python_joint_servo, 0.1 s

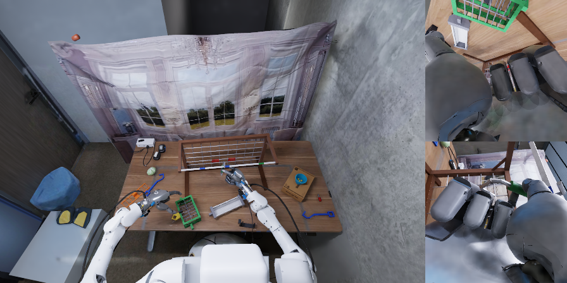R joints -55 -29 -24 -106 49 -1 6, 552 5 308, 7 93 37, -87 -12 47, 12, tips -45 -156 228, -46 -176 230, -17 -147 130, 6 -146 128, 25 -145 122. L joints 101 66 -30 -105 1 -35 -21, 378 280 208, -7 -41 -91, 99 -15 0, 94, tips -92 114 217, -97 227 213, -37 148 124, -17 150 124, 3 154 118. Camera -89 39 1346, 63 2 -77, 0 -100 -3
right.servo_j([-0.959, -0.505, -0.425, -1.858, 0.861, -0.016, 0.102])
right.gripper.move(0.012)
right.move_thumb(-0.045, -0.156, 0.228)
right.move_index(-0.046, -0.176, 0.230)
right.move_middle(-0.017, -0.147, 0.130)
right.move_ring(0.006, -0.146, 0.128)
right.move_little(0.025, -0.145, 0.122)
left.servo_j([1.759, 1.149, -0.518, -1.835, 0.018, -0.612, -0.369])
left.gripper.move(0.094)
left.move_thumb(-0.092, 0.114, 0.217)
left.move_index(-0.097, 0.227, 0.213)
left.move_middle(-0.037, 0.148, 0.124)
left.move_ring(-0.017, 0.150, 0.124)
left.move_little(0.003, 0.154, 0.118)

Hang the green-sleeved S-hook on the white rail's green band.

right.servo_j([-0.920, -0.485, -0.427, -1.823, 0.875, -0.028, 0.110])
right.gripper.move(0.000)
